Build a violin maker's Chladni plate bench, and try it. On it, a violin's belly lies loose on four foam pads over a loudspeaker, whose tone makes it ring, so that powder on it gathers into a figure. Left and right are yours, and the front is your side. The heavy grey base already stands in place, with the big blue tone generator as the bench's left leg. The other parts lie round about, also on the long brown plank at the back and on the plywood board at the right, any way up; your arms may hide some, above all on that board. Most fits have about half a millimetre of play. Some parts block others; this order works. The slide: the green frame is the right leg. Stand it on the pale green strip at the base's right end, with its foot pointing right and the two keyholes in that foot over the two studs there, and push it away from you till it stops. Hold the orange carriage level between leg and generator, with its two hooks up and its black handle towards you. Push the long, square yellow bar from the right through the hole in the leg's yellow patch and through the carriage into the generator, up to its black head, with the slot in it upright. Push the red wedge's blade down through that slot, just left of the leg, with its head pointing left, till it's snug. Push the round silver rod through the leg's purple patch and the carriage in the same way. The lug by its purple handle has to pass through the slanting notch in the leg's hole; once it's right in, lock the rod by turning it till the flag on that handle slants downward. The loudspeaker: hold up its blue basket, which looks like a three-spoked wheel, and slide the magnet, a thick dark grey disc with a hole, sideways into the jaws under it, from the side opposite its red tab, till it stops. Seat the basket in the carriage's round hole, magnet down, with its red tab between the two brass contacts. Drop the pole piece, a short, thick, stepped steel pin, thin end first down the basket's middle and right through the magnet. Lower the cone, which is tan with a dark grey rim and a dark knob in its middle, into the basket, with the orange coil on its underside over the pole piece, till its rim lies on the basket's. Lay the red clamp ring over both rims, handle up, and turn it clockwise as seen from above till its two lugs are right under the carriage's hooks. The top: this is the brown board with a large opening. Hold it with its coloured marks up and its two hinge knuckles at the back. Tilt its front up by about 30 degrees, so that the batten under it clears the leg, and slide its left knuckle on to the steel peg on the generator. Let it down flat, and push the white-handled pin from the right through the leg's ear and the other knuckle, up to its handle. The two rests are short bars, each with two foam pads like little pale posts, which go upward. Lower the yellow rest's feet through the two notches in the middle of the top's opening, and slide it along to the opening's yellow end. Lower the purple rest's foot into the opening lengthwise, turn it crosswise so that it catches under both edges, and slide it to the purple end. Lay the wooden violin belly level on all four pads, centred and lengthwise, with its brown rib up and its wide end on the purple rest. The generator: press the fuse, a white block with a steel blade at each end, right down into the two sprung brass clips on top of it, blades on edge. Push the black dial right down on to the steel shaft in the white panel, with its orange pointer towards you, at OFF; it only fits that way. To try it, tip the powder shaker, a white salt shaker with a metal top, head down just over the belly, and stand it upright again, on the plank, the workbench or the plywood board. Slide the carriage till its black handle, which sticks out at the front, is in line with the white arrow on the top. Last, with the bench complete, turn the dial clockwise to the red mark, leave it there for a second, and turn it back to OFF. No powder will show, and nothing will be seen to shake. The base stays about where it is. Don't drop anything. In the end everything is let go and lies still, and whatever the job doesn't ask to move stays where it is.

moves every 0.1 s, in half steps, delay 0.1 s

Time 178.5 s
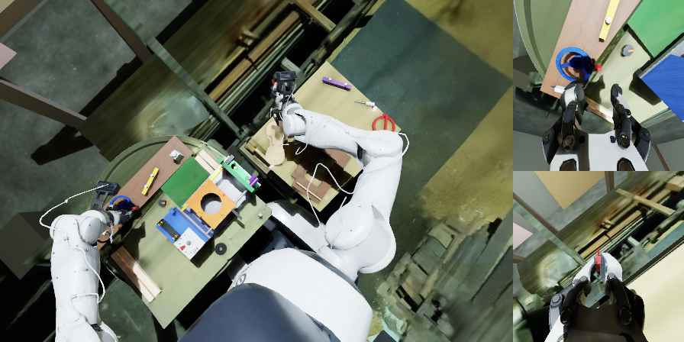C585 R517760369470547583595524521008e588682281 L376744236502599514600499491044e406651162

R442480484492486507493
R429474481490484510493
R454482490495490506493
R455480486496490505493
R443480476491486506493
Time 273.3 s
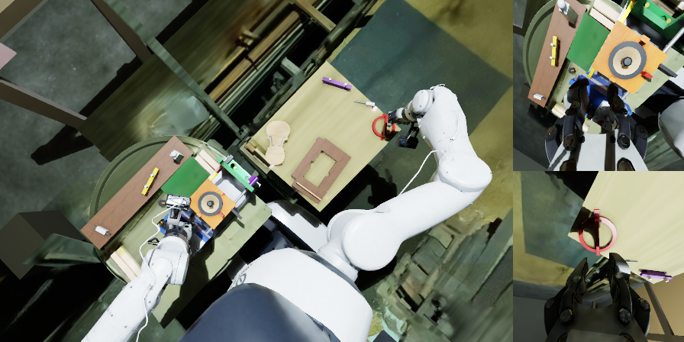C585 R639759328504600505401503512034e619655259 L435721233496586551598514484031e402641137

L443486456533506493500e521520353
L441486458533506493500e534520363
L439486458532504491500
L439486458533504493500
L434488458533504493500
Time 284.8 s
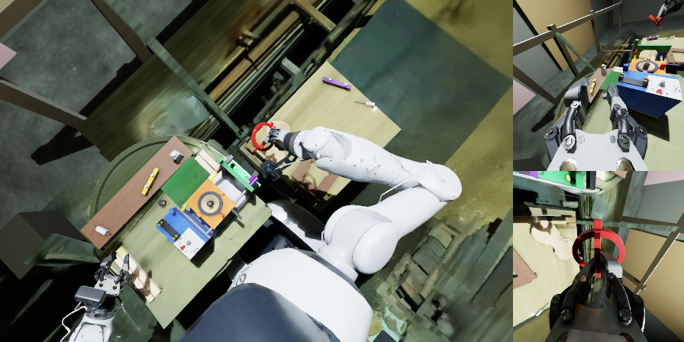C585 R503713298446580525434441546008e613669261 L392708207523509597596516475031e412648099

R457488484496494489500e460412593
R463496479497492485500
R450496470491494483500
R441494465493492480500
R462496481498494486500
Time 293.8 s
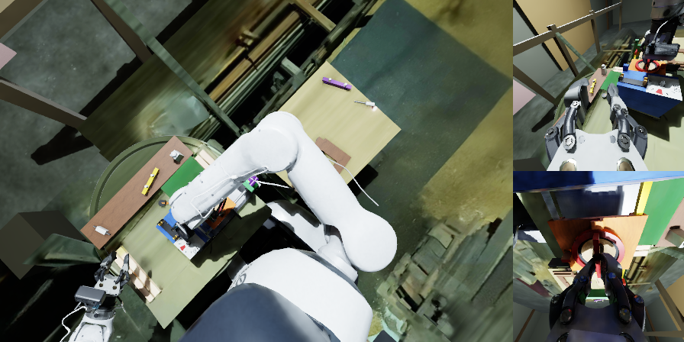C585 R456738243502600499429502570010e508630278 L393708207524510596596515474036e413648099

R502502501500500500509 L548442519497516488519
R500502503 L545446520495516486500
L550444520495518486500
L548446519496516489500
R502472501 L560440523494520485500
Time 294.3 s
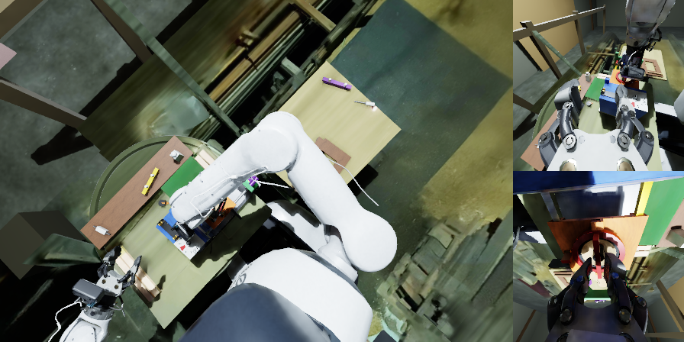C585 R456738243502600499429502570021e509629278 L405696211539512591592501460060e414645097

R502442501 L573434526492526481500
R514430511502498501540 L579436528493528480500
R534438518502498501540 L581442529493528480500
R555464527502498501535 L571458526492524484500
R564484528503496502516 L559468522494520488500
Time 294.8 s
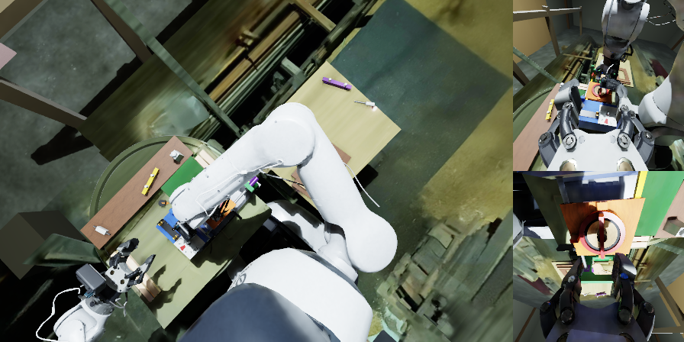C585 R462726246501600499428501570062e517621281 L425681218561509578578479441060e411642101

R570494530502496501506 L554474518495520486500
R568496529 L555480517494520485500
R568498529502498501500 L554484518492518487500
R569500528 L555484517492520487500e478430566
R569504528503498500500 L555484517492522487500
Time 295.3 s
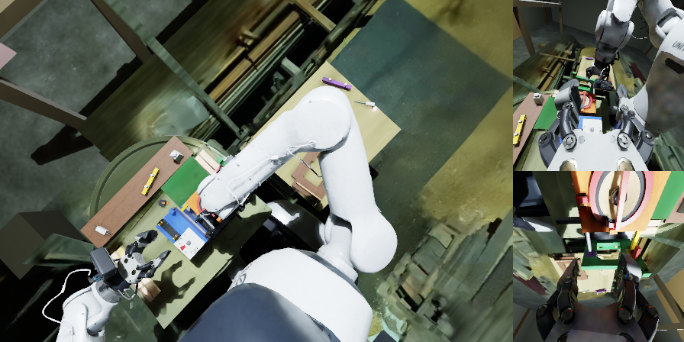C585 R478725252500600501426500568068e531618287 L437676222572504569566468433060e407637111

R568506529504496501500 L552492514488522489500
R568508526 L548496514486520492500e516384648
R568510526502498501500 L528502506491512496500
R568514526 L507508500496504502500
R569516525500498500500 L496504499
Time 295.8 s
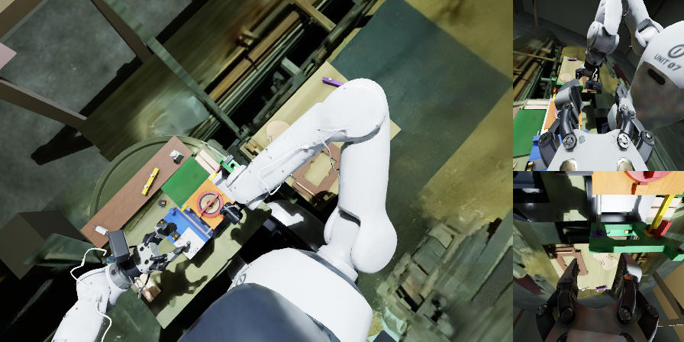C585 R496728261499600504424497565068e548617292 L448674225582500558552457426060e407614138

R567522524 Le507484518
R566524522502498501500 Le509482522
R566526522
R564528521500498500500
R561532522
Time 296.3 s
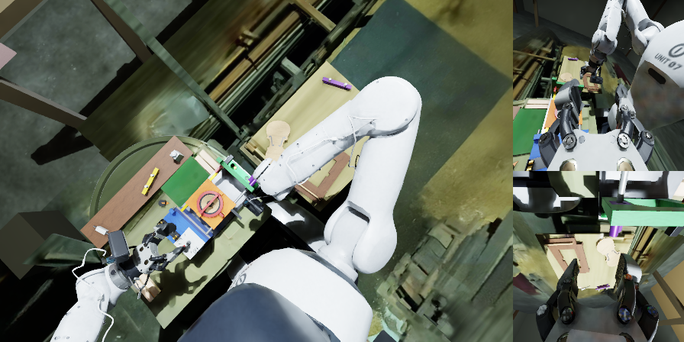C585 R512735268498600506422495562068e566621293 L448674225582500558552457426061e408612140

R561532522500500500500 Le509484522
R561534522502498501500e574534491 Le511482526
R560536520e572534487
R558538516
R555540520500500500500
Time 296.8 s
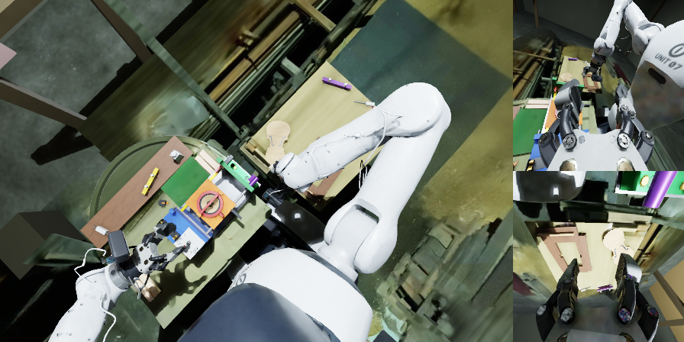C585 R526743273497600507421493561068e580627291 L448674225582501558552458426061e409610143

R557542524503498500500 Le505490514
R557542524 Le506490515
R556544522502500501500
R557544524
R555540520501500498500
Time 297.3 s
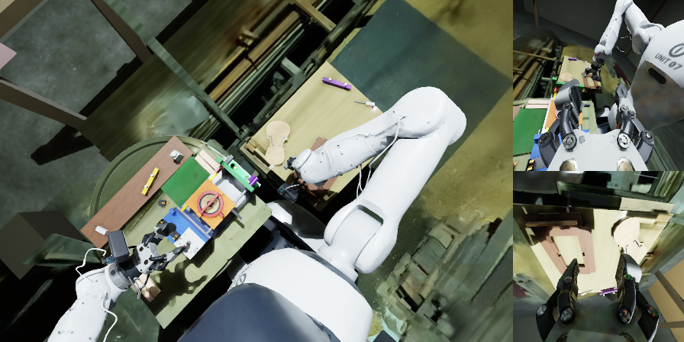C585 R541755279495600508420491559068e586628289 L448674225582501558552458426061e409609145

R536526515
R529522512
R526524509500498500500
R528524509e511514498
R524518505
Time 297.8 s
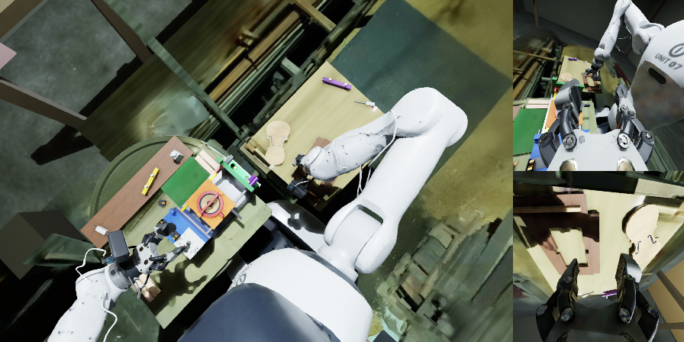C585 R548761282495599509419491557068e586629289 L448674225582501558552458426061e409609145

R518514506
R511510508
R511510506
R510510503
R513510502
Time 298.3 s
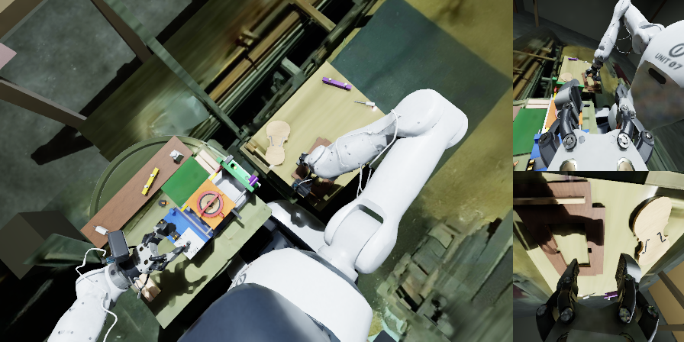C585 R551764283495599509419491558068e588631289 L448674225582501558552458426061e409609145

R513510502502500501500
R509508502
R506504499
hold
hold
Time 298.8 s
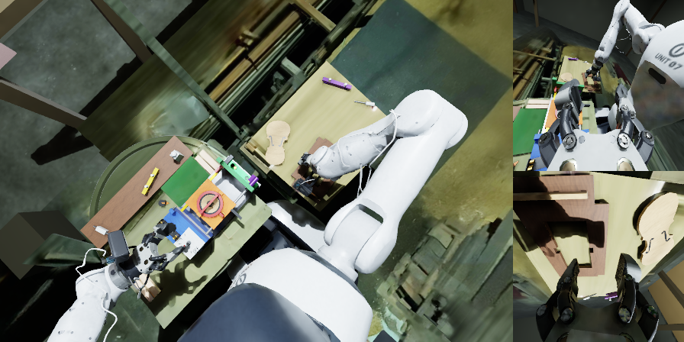C585 R553765284495599510419490557068e589633289 L448674225582501558552458426061e409609145

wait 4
R499528502
R498550503
R497540500
R499532502
R498532503
R499532502
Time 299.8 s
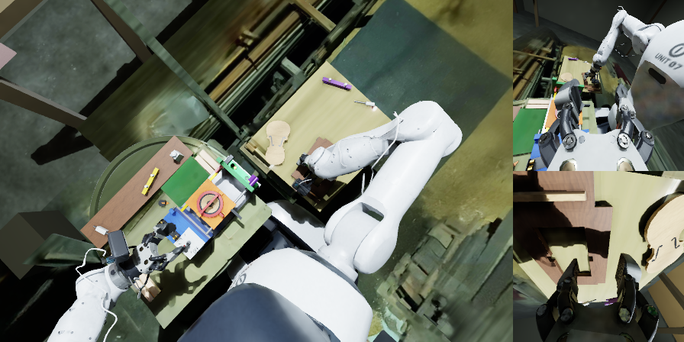C585 R553775285495599509418490557068e596645285 L448674225582501558552458426061e409609145

R498526503
R498522503
R498516503
R498514503
R495508506
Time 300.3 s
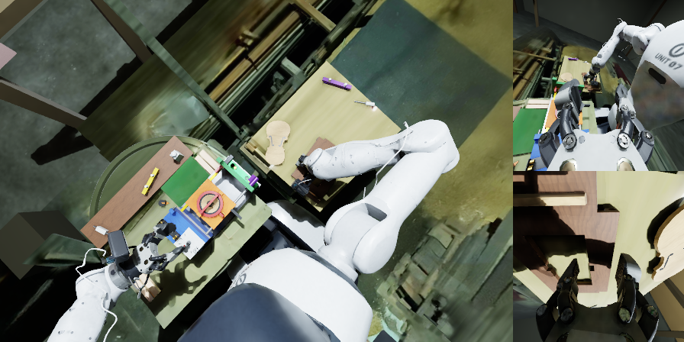C585 R553780284495599509418491557068e604655279 L448674225582501558552458426061e409609145

R494508505
R494510505
R496512502
R497506500500502500460
R499502502500500500460
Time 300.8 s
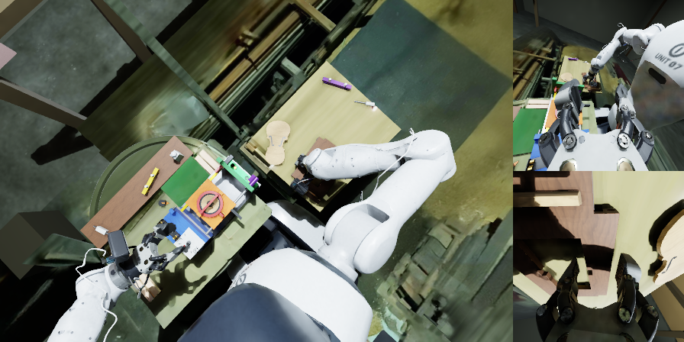C585 R553783285495599510419490557062e607661275 L448674225582501558552458426061e409609145

R499500502500500500460
R500500500500500500460
R500500500500500500460
R500500500500500500460
hold
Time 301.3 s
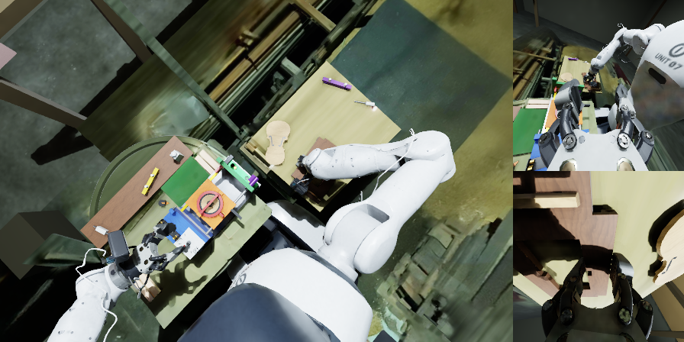C585 R552783285495599510419490557045e605659276 L448674225582501558553458426061e409609145

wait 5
R500468500
R499436502
R474418495490498503490
R458416483478500509490
R434414485474506518490
R422414491474508521490
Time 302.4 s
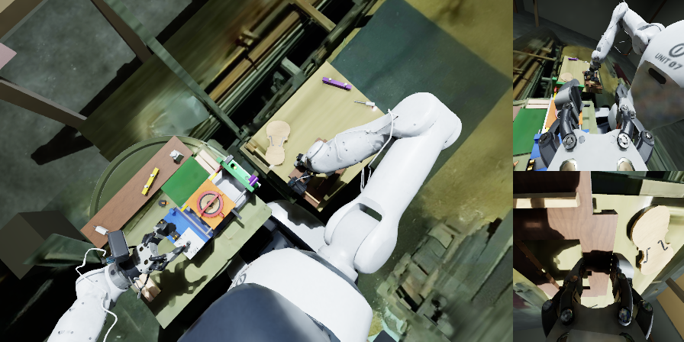C585 R546767282489599498422492562045e589635289 L448674225582501558553458426061e409609145

R417416487473508522490
R417416487471508521490
R418416485471510521490
R416414489472510524490
R417414490472510524490
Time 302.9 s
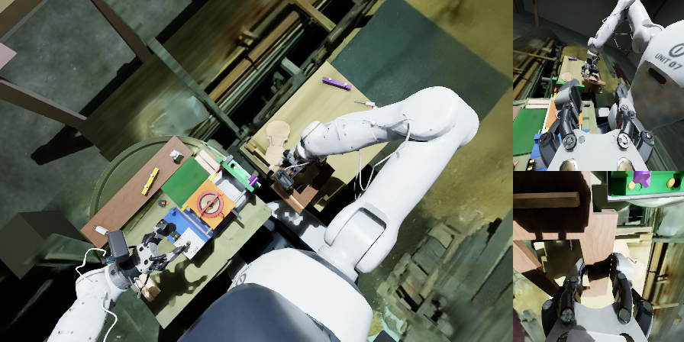C585 R524744276467590470430498572045e587622286 L448674225582501558553458426061e409609145

R416416491473510522490e520502490
R416416489473510522490e522514494
R412416486471512525490
R414416485469510524490
R417418484470510523490
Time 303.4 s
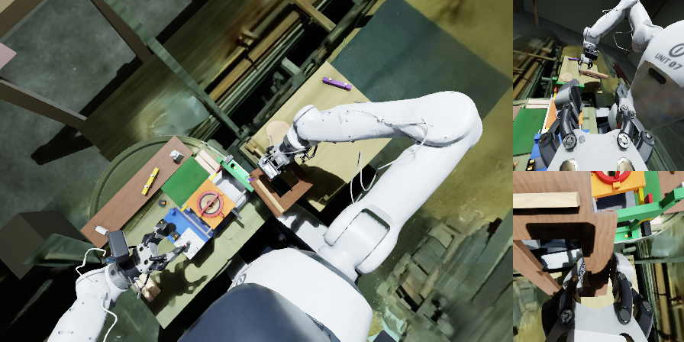C585 R505725273449573454437505578045e590622285 L448674225582501558553458426061e409609145

R418420483470510523490
R419422481469510524490
R419424481469510524490
R420426479469510521490
R421430478469510521490
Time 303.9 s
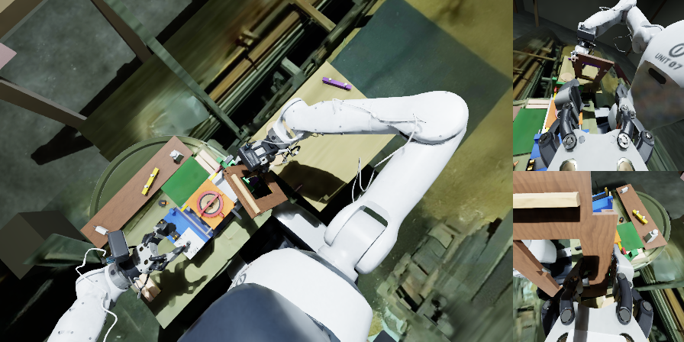C585 R482703268430542443444517581045e587628288 L448674225582501558553458426061e409609145

R424434477469508521490
R424438477469508521490
R421442478469510521490
R423446476467508520490
R424452475467508520490
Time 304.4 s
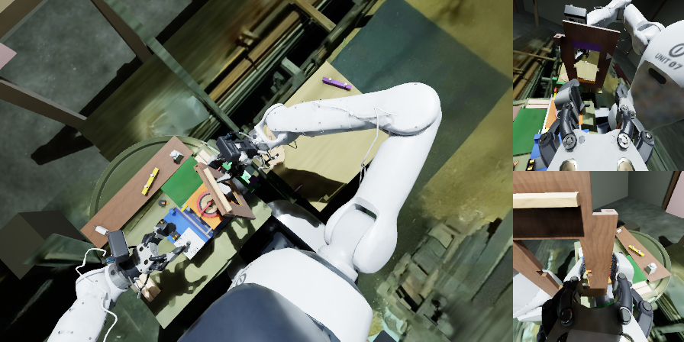C585 R464688264419513443448528580045e577630293 L448674225582501558553458426061e409609145

R430464477471508518490
R441476478475506516490
R452482484480504513490
R474490488490502507490
R479500491491502506490
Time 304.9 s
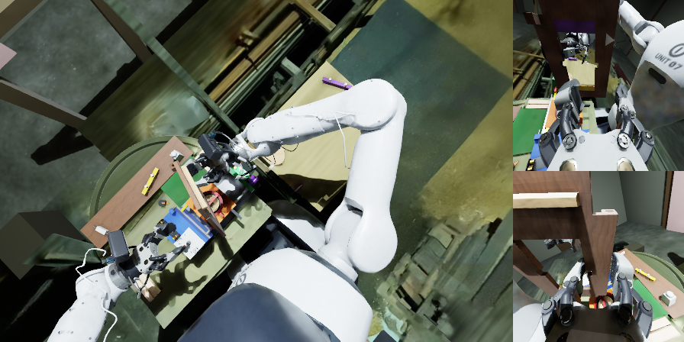C585 R449680260415490448448538577045e561634297 L448674225582501558553458426061e409609145

R476504492488502509490
R476508489490502507490
R480508490491502506490
R483504492492502504490
R485502493495500504490
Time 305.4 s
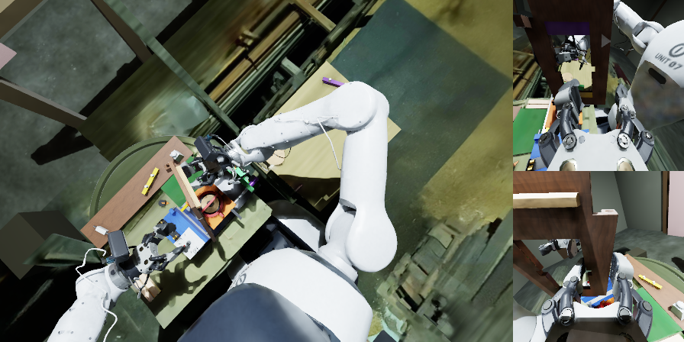C585 R443682258414481452449541575045e554639298 L448674225582501558553458426061e409609145

R486500495494500505490
R486500495494500505490
R486502495495500504490
R491500496e474496498
R495496496e481492498
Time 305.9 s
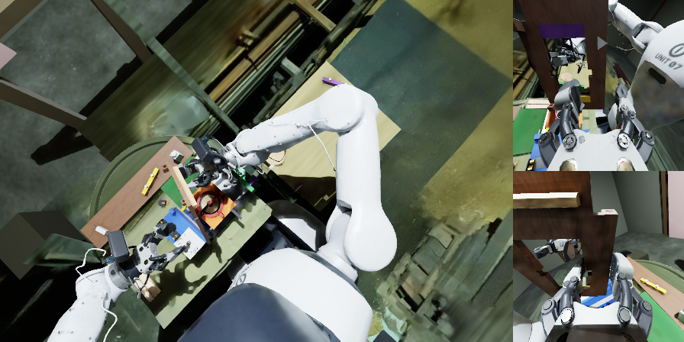C585 R440683258415476454448543574045e550641298 L448674225582501558553458426061e410608145

R498496496
R498494499
R498496499
R498496499
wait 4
L517492518
L532486534
L527490523
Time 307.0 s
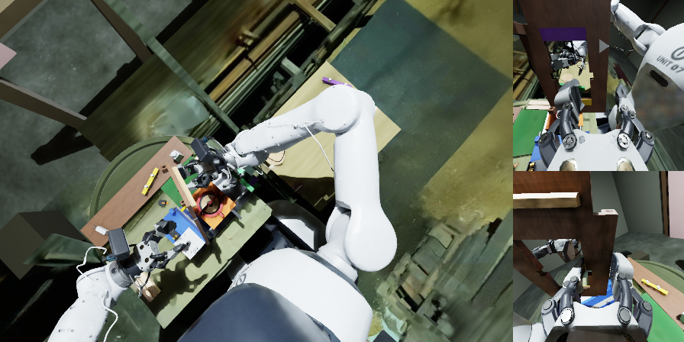C585 R440683258415477453448543574045e548640298 L450672229581500559553458427061e411607147

L524494518
L526494522
L527494518
L520498513
L519498512
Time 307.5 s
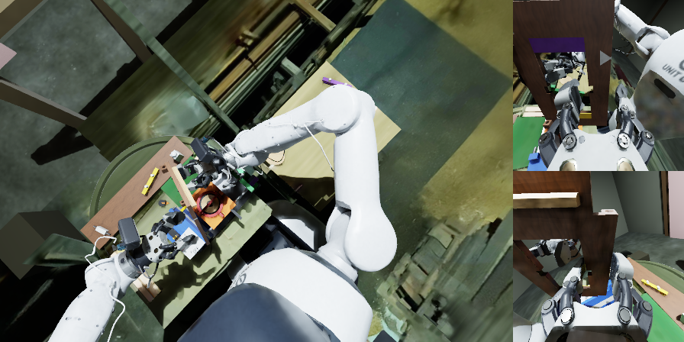C585 R440683258415476453448543574045e548640298 L455671233581501558553458426061e413605153

L518500509
L512500504
L511500506
L512500507
L515500507
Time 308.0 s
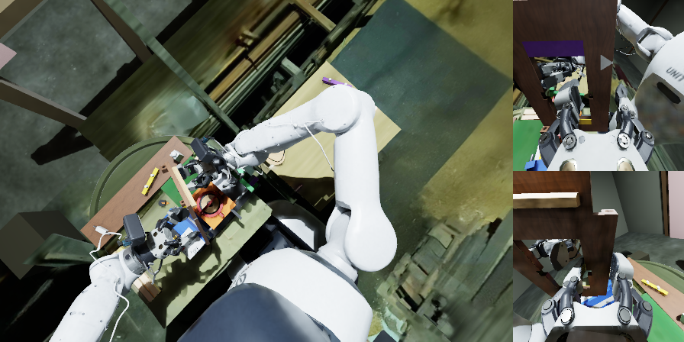C585 R440683258415476453448543574045e548640298 L458671236581501558553458426061e414604156

L515500507
L511500506
L506500502501500498460
L503500500501500498460
L501500498501500498460
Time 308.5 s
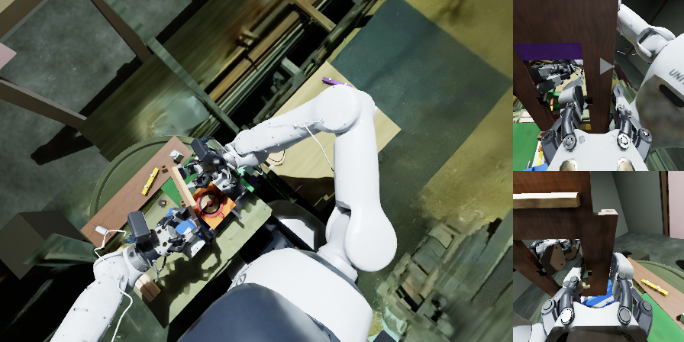C585 R440683258415476453448542574045e548640298 L460671237582500558553458426047e415604157

L500500500498500499460
L500500500498500499460
L501500498500500500460
hold
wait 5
R500500500499502502514
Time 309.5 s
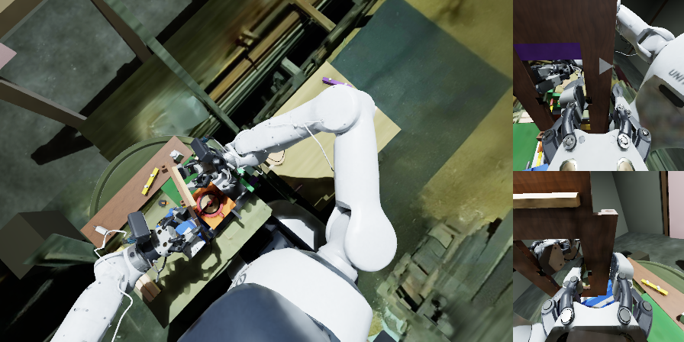C585 R440683258415476453448543574045e548640298 L460671236581500558553458426046e415604157

R500500500499502502512
R500500500500500500510
R503506500
R503508500
R502508501
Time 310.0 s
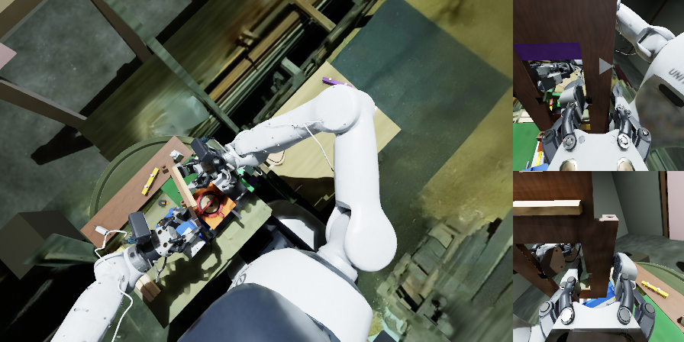C585 R440682257415475454447542574056e548640298 L460671236582500558553458426046e415604157

R502508501
R502508501
R502508501
R502508501
R502506501
R502504501
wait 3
R526510515
R551516529
R536512525
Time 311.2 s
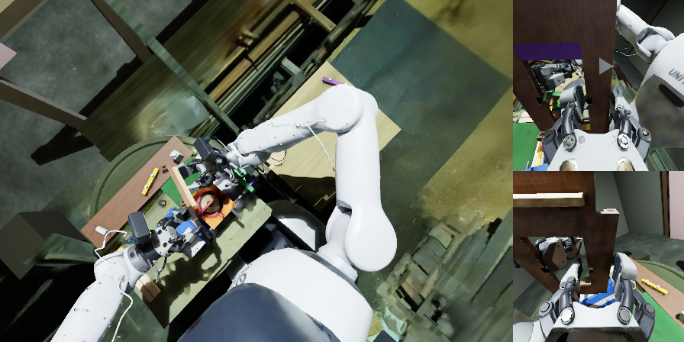C585 R444684259415476453447542574056e550641298 L460671236582500558553458426046e415604157

R537508523498502499472
R552508527501500498472
R538506526501502498482e530490497
R539500522503504492500e542478494 L516510492492504507490
R555500524508504486500 L532518484486508512490
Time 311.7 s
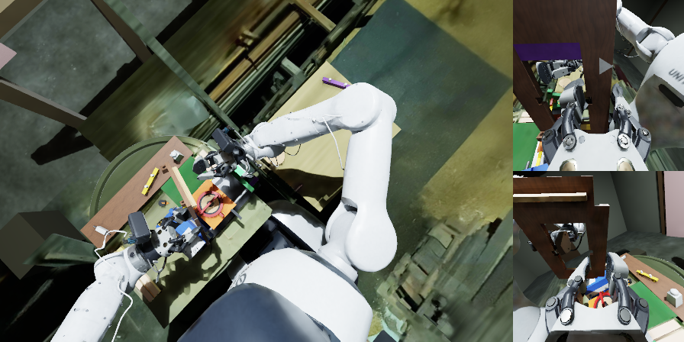C585 R455687265414480453449543575028e563640298 L461672236582502558553457427046e416603158

R566500535511506486500 L544522478482510517490
R539494522505504494500 L525514487489506512490
R537500521505504494500 L525514487490506513490
R552512524510504487500 L529520485486508515490
R562516534509506484500 L539524479484510518490
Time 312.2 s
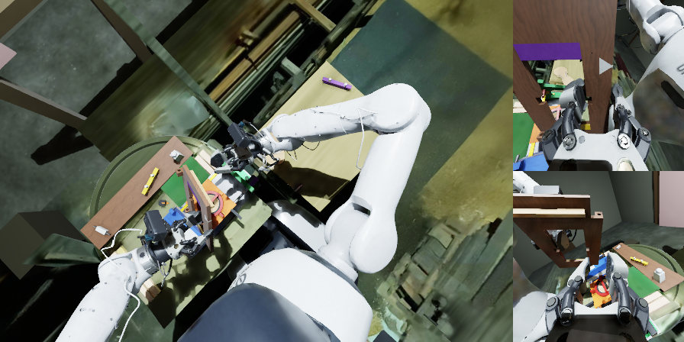C585 R469690272411494456457543580028e579636293 L469676232584518551553455429046e424596162

R539502522506504492500 L522516487492506511490
R536504522508504493500e556506472 L521514489489506512490
R551514526510504487500 L524520488486508515490
R560516533510508487500 L529524485484510518490
R534504521508504493500 L519514492489506512490
